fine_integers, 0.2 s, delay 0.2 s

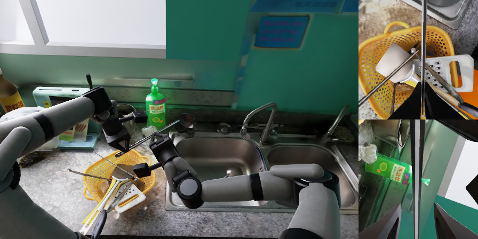R 481 82 403, 89 42 -16, 1 35 94, 39. L 461 186 372, -3 -29 -96, -89 -43 16, 4. Camera -88 23 978, 76 -2 -65, 1 -100 3
48059,8153,40333,7526,17474,12070,3856,46070,18639,37219,24436,-15076,1814,352

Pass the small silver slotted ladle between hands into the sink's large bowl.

50688,10053,39491,7582,17605,12123,0,46086,18532,37290,24474,-15049,1835,0
